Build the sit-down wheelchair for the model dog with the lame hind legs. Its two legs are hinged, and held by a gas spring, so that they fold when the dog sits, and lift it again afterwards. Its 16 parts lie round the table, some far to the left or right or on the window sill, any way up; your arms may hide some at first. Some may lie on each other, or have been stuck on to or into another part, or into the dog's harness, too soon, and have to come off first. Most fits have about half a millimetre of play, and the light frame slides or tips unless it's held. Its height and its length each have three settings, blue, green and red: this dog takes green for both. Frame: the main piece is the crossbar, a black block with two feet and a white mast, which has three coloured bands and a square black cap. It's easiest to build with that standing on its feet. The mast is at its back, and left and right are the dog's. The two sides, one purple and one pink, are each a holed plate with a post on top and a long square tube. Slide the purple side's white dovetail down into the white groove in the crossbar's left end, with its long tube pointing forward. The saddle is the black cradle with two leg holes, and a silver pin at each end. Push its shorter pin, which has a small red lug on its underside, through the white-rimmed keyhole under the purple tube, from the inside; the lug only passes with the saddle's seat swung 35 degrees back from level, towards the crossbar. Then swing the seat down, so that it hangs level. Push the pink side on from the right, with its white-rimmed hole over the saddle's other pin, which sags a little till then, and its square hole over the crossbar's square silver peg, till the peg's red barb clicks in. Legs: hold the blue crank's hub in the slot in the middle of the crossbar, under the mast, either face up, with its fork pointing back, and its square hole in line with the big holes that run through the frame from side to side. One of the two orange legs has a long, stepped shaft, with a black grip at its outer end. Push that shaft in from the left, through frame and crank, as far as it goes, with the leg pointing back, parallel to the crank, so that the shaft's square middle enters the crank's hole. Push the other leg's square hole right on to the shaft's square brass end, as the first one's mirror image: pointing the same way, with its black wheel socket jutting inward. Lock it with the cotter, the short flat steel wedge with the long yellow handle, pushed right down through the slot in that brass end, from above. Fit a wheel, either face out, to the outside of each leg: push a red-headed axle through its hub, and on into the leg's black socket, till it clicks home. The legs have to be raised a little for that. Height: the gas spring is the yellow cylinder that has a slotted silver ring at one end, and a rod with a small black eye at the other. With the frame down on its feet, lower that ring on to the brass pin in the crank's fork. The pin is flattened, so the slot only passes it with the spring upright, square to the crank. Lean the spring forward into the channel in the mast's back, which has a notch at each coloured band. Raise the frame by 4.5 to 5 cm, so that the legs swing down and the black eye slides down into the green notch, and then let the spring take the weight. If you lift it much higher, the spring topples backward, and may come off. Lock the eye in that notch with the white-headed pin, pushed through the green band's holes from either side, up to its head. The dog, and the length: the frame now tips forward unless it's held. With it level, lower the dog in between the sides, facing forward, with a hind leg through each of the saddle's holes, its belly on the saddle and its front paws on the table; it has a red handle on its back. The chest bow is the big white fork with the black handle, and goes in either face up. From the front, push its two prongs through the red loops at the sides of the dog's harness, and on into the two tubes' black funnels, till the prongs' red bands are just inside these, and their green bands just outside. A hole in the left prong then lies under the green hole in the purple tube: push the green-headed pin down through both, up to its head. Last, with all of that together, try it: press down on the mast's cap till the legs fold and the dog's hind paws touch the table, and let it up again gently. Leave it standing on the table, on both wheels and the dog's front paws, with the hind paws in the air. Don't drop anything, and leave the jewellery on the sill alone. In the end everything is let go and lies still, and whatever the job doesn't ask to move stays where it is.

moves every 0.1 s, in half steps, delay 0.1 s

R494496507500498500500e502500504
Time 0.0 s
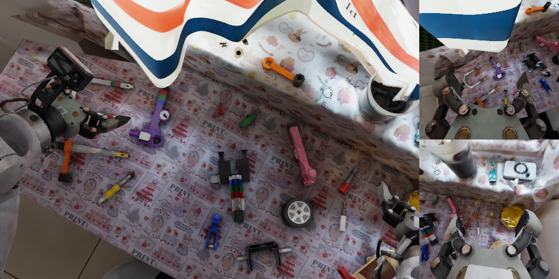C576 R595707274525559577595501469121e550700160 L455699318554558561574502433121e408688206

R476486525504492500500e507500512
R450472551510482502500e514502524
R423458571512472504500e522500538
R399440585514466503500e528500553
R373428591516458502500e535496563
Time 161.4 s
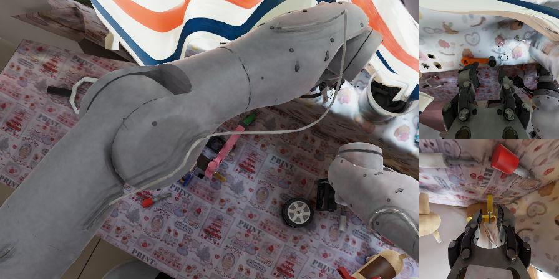C576 R597747274549587495509501600033e582632230 L552708326509598515583501445041e483617278

R506510500 L506508500
R506510500 L506510500499500503500
R504508498 L504508498
R504508498 L504510500
R504508500 L501510502
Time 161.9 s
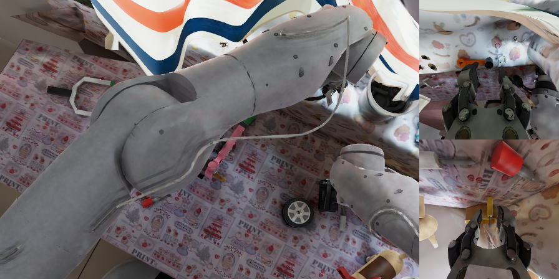C576 R598749274549587495509501600033e582633230 L553710326508599515584502445041e485621278

R506510500 L501512502e495514504
R504508500 L501508502
L503508497
L501510502
L501512502
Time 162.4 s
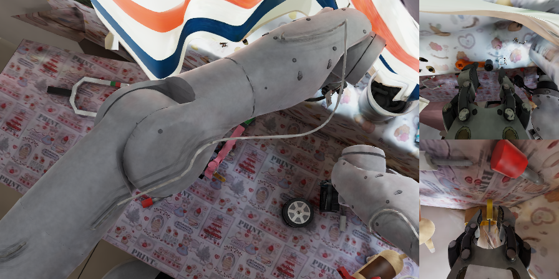C576 R600751274549587495510501600033e582635230 L554713327508599515584502445041e485625277

L502514499
L501514502
L501512502
R498500501500498500467 L500508500500500500460
R498500501500498500467 L500504500500500500460
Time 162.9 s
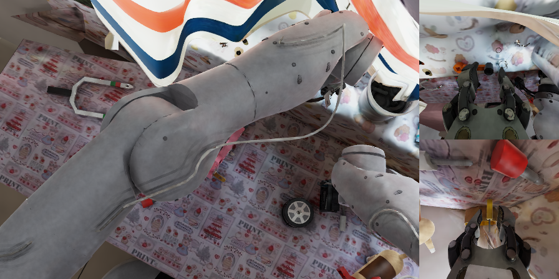C576 R600751274549587495509500600020e582635230 L554715327508599515584502445027e486628276

R497500499500500500480 L500502500500500500473
R499498498500500500490 L500502500500500500481
R499498498500500500490 L500502500500500500481
R498500501500500500490 L499502498500500500481
L499502498
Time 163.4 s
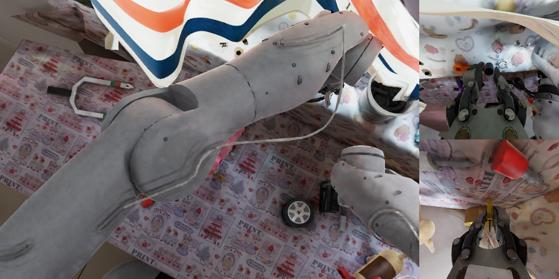C576 R599751274549587495509501600011e582634230 L554715327508599515584502445020e486628277

hold
hold
hold
R499472498 L497474497
R497446499499498503490 L496448495501502497490
R494452500495492515490 L485444485504512490490
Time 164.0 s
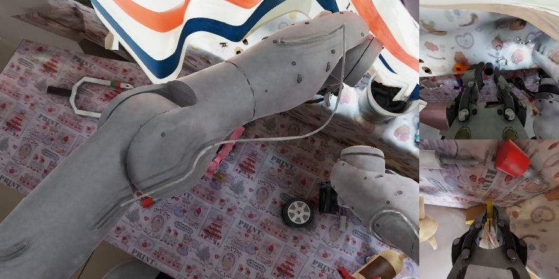C576 R599748273549587494508502600011e583632229 L553713326508599514584502445020e483624278

R488474498493486525490 L469458467506520482490
R488486492492484527490 L454468452505524481490
R485490491490484528490 L450472447504526479490
R491492495494490518490e503478497 L468484464501518487490e426470526
R492494497494492518490e497478499 L468484464504518488490e427482522
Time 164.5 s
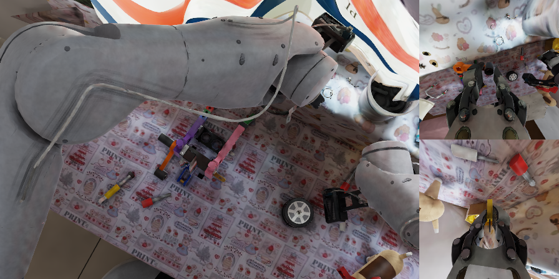C576 R594744271529595492494510599011e588625225 L544704318526595517571493430020e462602288

R488492492490484524490 L464480454505522481490
R497492497495490515490 L468486464501516487490
R491494495494494518490e494484502 L467486468503516486490
R477494492492490527490e488484507 L460482460507524480490
R476490488489494526490 L451484455506526478490
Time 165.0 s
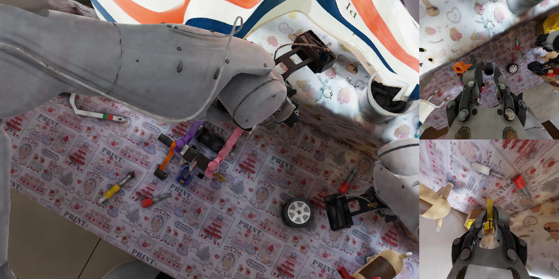C576 R589743268509599487480515597011e588622225 L536700308544589514555486418020e444599291

R466492486488502524490 L455482458508526477490
R451496486490510524490 L458486461508526477490
R442498481489516526490e478492515 L461488464506526478490e419512499
R434498477488522524490e470488521 L466490471506526478490e425518496
R444494480487524516490 L470490474507524475490
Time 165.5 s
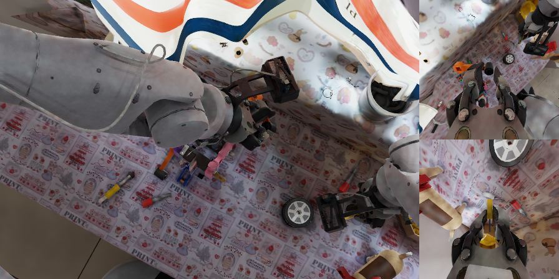C576 R575742263483596477487521597011e586621226 L527696298564576506529484406020e425598291

R445494482488526514490 L473494477508524477490
R449496482489530511490e478488514 L476494479509524479490
R456494482490532506490e468480517 L481496486511524478490
R472492485488530498490 L483498490510524476490
R482490488489530494490 L484500492510524476490
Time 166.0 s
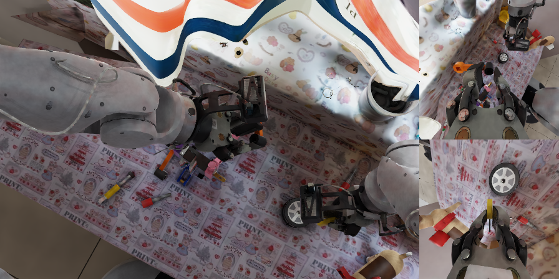C576 R563741260468591475510530595011e581618229 L522694293578562496504489401020e414602290

R485490491491532493490 L486502497511522478490
R488488492490534491490 L487504495511524478490
R488488492490534491490e466474512 L484504492510524476490
R487492495494532492490 L478512488511522478490
R486494493496530491490 L474518485511522478490
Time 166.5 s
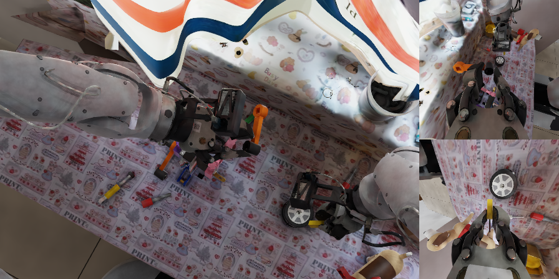C576 R558738258465591478544536582011e574613232 L518694289588543481478503403019e410610290

R482494492497532493490 L467522477511522478490e486542502
R479496496501532493490 L461528475512522478490e486544502
R475500497507530495490 L458532467512520476490
R472500494509528496490e504478490 L455538464512520476490
R481498495504516498490e508486492 L469528478505512487490
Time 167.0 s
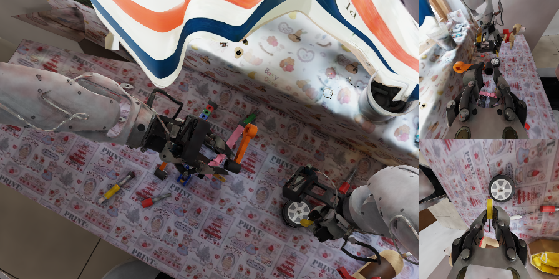C576 R553739258466593490566532568011e571608232 L510699282590527467461519410019e408618291

R480498498506514500490 L469530478507510491490
R476502505512522497490 L463530468512514482490
R473502498511518500490 L463536468507512486490
R474504500513516499490 L460538467507512486490
R470506501516520498490 L456538462510516483490
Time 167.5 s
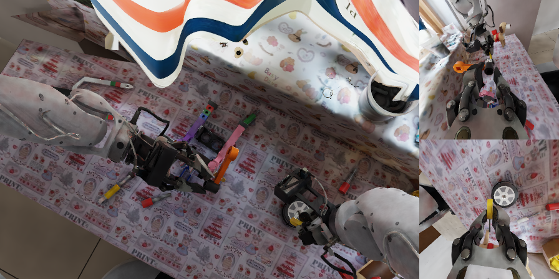C576 R547740258467594504577524558011e571605231 L501707274589518459455532417019e408626291

R470504500514516498490 L459538465507514486490
R469506498515516500490 L462536466509514485490
R467508503517520499490 L458538461510514483490
R465508495513516499490 L462536466509512485490e499542492
R462510496517518499490 L480520482504506494490
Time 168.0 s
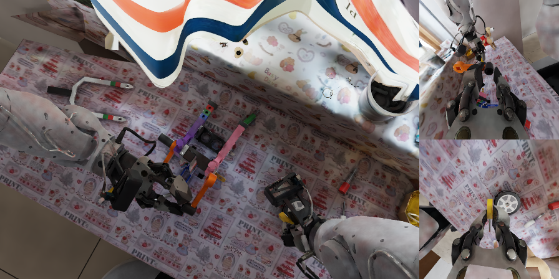C576 R541742260472593524587514547011e571606231 L490716265585509448451547427019e410635291

R456514499523524497490 L496504500
R448518494523526499490
R445516492523524499490
R451520492520522501490
R455522490515518500490
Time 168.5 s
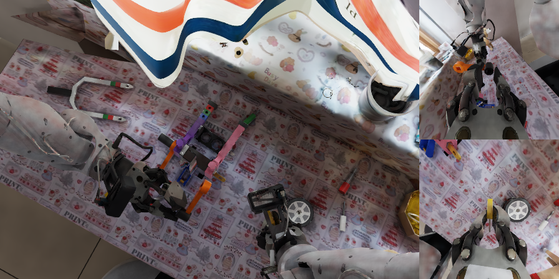C576 R531745262485584552597501526011e572618234 L489717264585508447450549428019e409638291

R471518493509512501490
R482518494
R496520500
R498520501
R497516499502502499490
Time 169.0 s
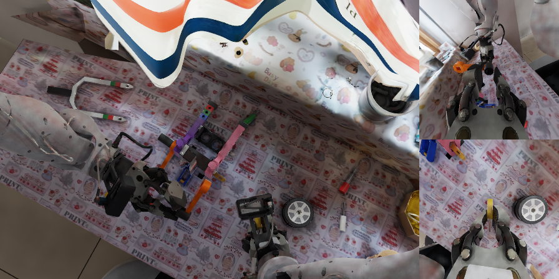C576 R527750262488582556598500521011e571628235 L489717264585508447451549428019e409638290

R497512499
R499510498 Le490506496
R500508500 Le489506494
R500510500
R498512501
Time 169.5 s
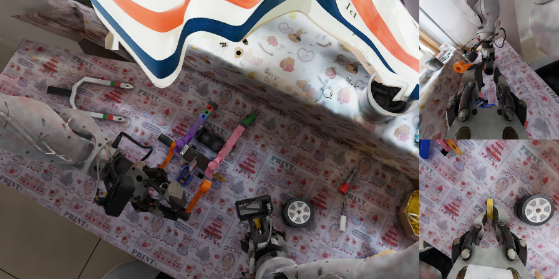C576 R527753261489582556598500520011e571631235 L489717264584507447451549428019e408639290

R500508500
hold
hold
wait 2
R500500500500500500514
R500500500500500500514
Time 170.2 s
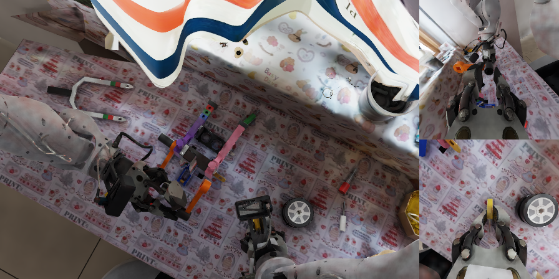C576 R527754261489582556598500520012e571632236 L489717264585508447451549428019e408639290

R500500500500500500511
hold
R504478488
R505458474
R495452489502492506500
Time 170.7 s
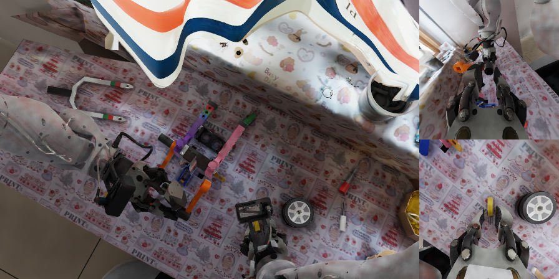C576 R527750259488582556598500520023e572629235 L489717264585508447451549428019e408639290

R484454509505484513500
R488456518509478516523
R490456517509476518523
R491452519511476517514
R489448520514476518500
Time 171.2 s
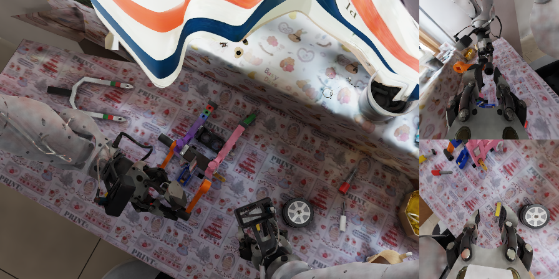C576 R521740261466575557592512538044e574620233 L489717264585508447451549428019e408639290

R487446521515474520500
R488446522515474520500
R487446527515474520500
R487446525515474520500
R487446527515476522500
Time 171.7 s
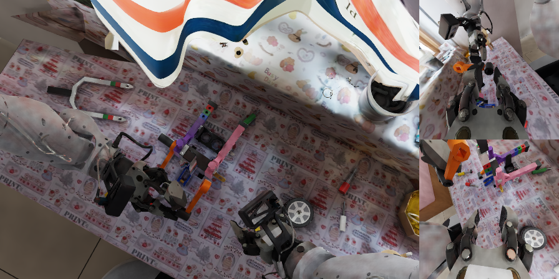C576 R515724265435556552573524564046e577613231 L489717264585508447451549428019e408639290

R487446525515476522500
R487446525515474520500
R485446526515474520500
R484446528515476522500
R480446525515474522500
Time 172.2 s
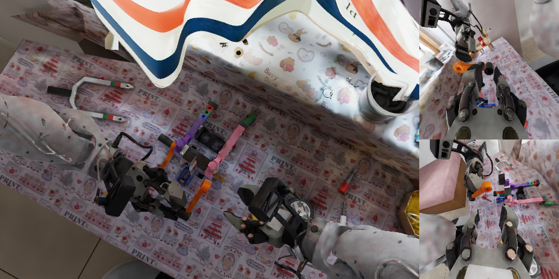C576 R510712269416537540551528581046e578612229 L489717264585508447451549428019e408639290

R489470515509486511500
R500492511
hold
hold
R494500502
R490500506
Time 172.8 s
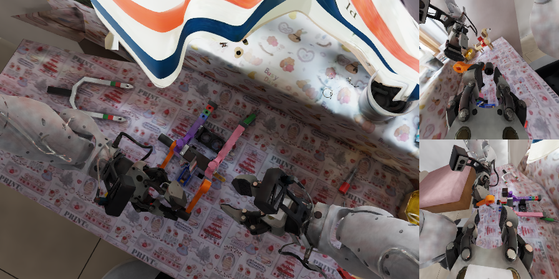C576 R508706272411529534542527587046e579613230 L489717264585508447451549428019e408639290

R487502505501500502500
R487504505
R487504505501498502500
R485502506
R484502504
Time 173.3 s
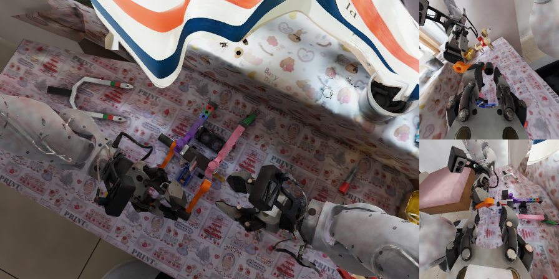C576 R505707273410527534541527587046e578615231 L489717264585508447451549428019e408639290

R488502503
R491504504
R489504505
R486502504
R486502504
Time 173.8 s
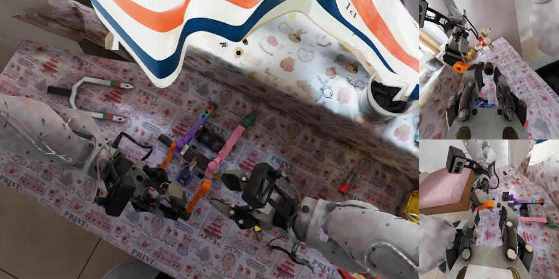C576 R503708274410527534541527587046e577616231 L489717264585508447451549428019e408639290

R487504505
R489504505
R486502504
R486502504
R486502504
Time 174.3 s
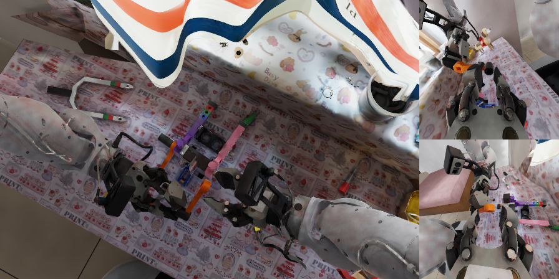C576 R500709275410527534541527587046e575617232 L489717264585508447451549428019e408639290

R493502503503500501460
R496500502503500501460
R498500501500500500468
R500500500500500500478
R500500500500500500478
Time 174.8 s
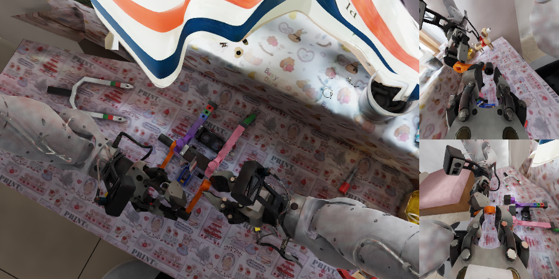C576 R499709275410527534541527587023e575618233 L489717264585508447450549428019e408639290

R500500500500500500478
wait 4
L502500499500500500516
L502500499500500500516
L500500500500500500513
hold
L479498513
L457496526
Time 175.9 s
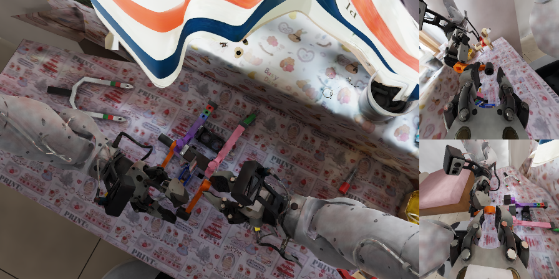C576 R499709275410527534541527587023e575618233 L488716264584507447451549428034e407638290

R508522503491502495490 L451512548504496509500
R518544506482504492490 L456524557506492515500
R518548508482506492490 L470532562508490518500
R516542507486506493490 L478540563509488522500e484494493
R512534504487502495490 L485538558509488522500e486494493
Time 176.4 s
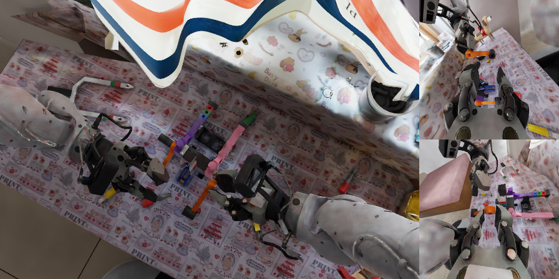C576 R502718277413535534546534582023e574621234 L478722277586520453449545427034e404636288

R514536503487502495490 L485536558509488522500
R515538505487502495490 L484540561510488524500
R514536503487502495490 L486538560509488522500
R515536505488502496490 L485538558509488522505
R517536504487500499490 L484540561510488524505
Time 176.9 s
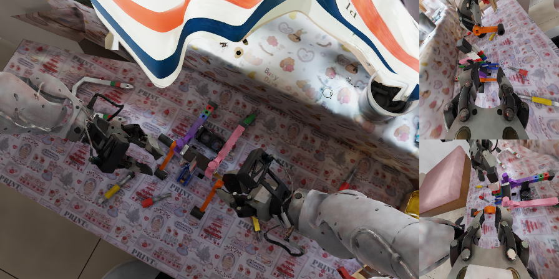C576 R506726278415543530549542577023e573625235 L475732292584540464449541424036e403635288

R517536504487500499490 L484536556509490522500
R518536506488500498490 L484536556508490520500
R519536503487500499490 L484540561509488522500
R519534503487500501490 L484538556509488522500
R510520502 L491520530505494513500
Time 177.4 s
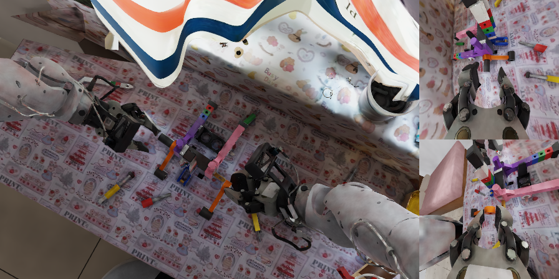C576 R510734279415546525548550572023e572631235 L472741305579557475449537422039e405634289

R512524502494500500490 L496506510
R516532502490498502490 L496504502
R517534504492498501490 L496504502
R510520502
R504516500500502500490e517522489
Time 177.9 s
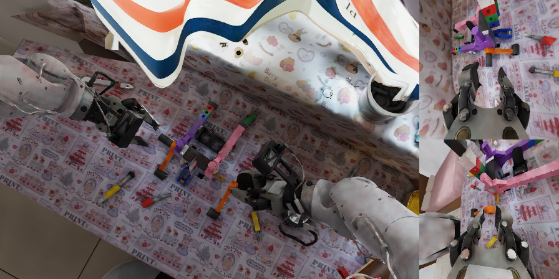C576 R513741279414547521547555569023e572639234 L471742308577559477449536422039e406634290

R504518500502504504490e522528485
R506516504502506506490
R505514502
R503510501503502503490
R503510503
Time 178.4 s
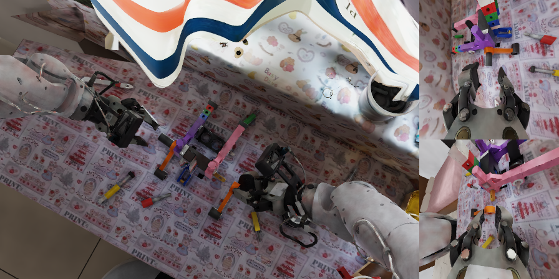C576 R514745280414545524547555569023e575644232 L471742308577560477449536422039e406634290

R503512501501502502490
R503510501503502503490e514520488
R502506499e514514488
R503502503
hold
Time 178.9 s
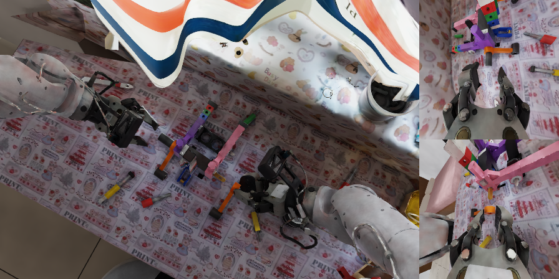C576 R515747280413543525547554569023e576648230 L471742308577560478449536422039e406634290

hold
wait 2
L504502500
L508506499498502501500
L512506497
L513504499499502498500
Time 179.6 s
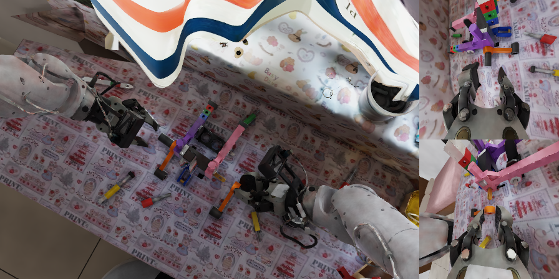C576 R515747280413543526547554569023e576648230 L472743307576560476448535422039e407635290

L511504500
L511504500502502499500
L513504499
L513504499
L513506499499502498500
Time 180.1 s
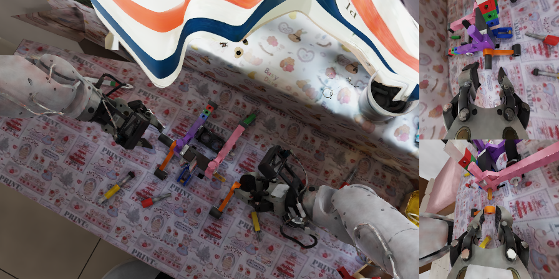C576 R515747280413543526547554569023e576648230 L474745307576560475447535423039e409636291

L513506499
L513504499
L512504497
L509502501
L509504501
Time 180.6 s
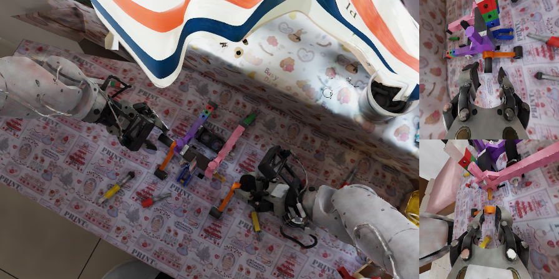C576 R515747280413543526547554569023e576648230 L476747306576560474446535423039e411638291

L511504500
L512504497
L508502499
L511502500
L511504500
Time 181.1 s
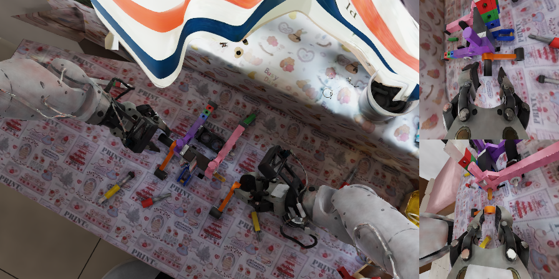C576 R515747280413543526547554569023e576648230 L477748306576560474446535423039e412639291

L513504499
L508504499
L507500501500500500461
L503498503500500500461
L503496503502500499475
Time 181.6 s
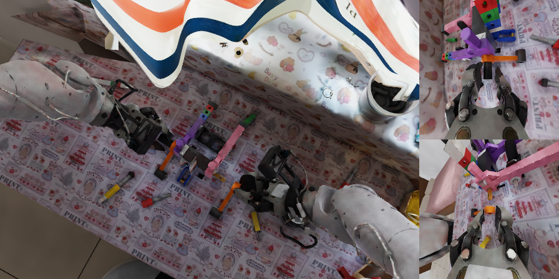C576 R515747280413543526547554569023e576648230 L479749305576560474446535423020e413640292

L503498503502500499481
L503498503502500499481
L503498501501500497481
hold
hold
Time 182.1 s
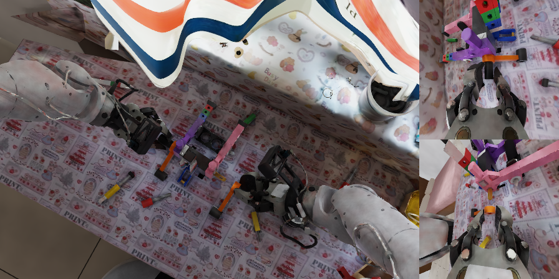C576 R515747280413543526547554569023e576648230 L479749305576560474446535423019e414640292

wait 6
R495500504 L500498500487500510490
R492500506497502499490 L500498500473500520490
R491500504 L503498503483500511490
R490498502 L503498503
R490498506
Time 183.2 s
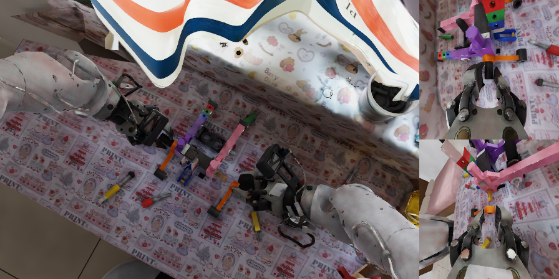C576 R514747281414543526548555568023e576648231 L479749305571562468444522420019e417640293

R492498506
R490498508
R490500506e505504496
R489500505e508504494
R497498503
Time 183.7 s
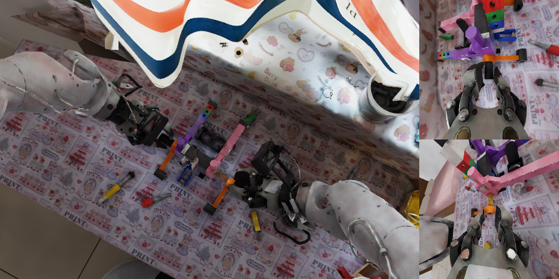C576 R512747282414543526548555568023e575649231 L479749305571562468444522420019e417640293

hold
hold
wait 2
R501500502497500499490
R503500503495500498490
R500498506
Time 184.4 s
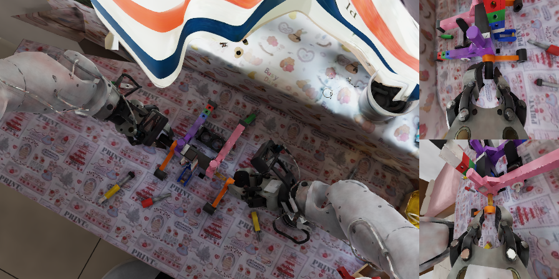C576 R512747282414544525548556567023e576649230 L479749305571562468444522420019e417640293

R498500505
R495500504499500503490
R493500503495500504490e504514494
R491502504502500499490e508506494
R492498508509502496490
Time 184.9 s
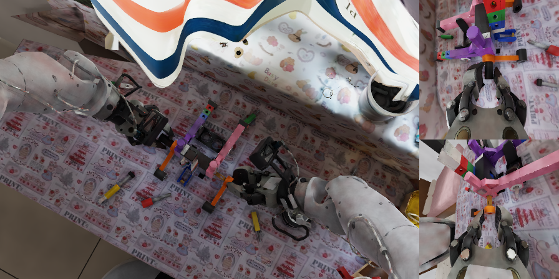C576 R511747283414544524548557567023e575650230 L479749305571562468444522420019e417640293

R491498504500502500490
R490498506492500506490
R487500510498500501490
R485500511509500496490
R500500500500500500490
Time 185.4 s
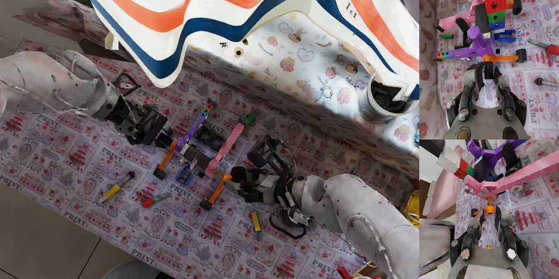C576 R510747285414544525549557567023e575651230 L479749306571563468445522420019e417640293

R500500500500500500490 L504502494
L503502497
hold
hold
hold
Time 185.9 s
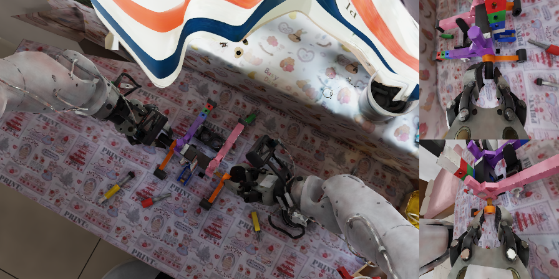C576 R510747285414545525549556567023e575650230 L479749306571562468445522420019e417640293

R498498501
R500498500
R498496501498500501490
R497496503495500504490
R493496505502500499490
R489496509511502495490
